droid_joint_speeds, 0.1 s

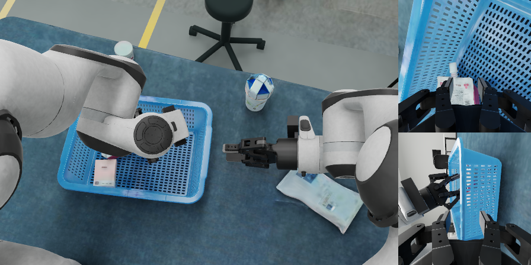R joints -24 29 18 -137 68 106 -117, 393 -62 112, -14 97 -21, 2 -21 -98, 44. L joints 3 4 -16 -156 81 158 -81, 395 166 81, 34 28 -90, -73 -52 -44, 38. Camera 18 -76 1033, 40 10 -91, 24 -97 0

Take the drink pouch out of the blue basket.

[0.01, 0.01, -0.01, 0.00, 0.01, -0.01, -0.01, 0.48, -0.33, 0.27, -0.18, 0.10, 0.21, -0.89, -0.90, 0.62]
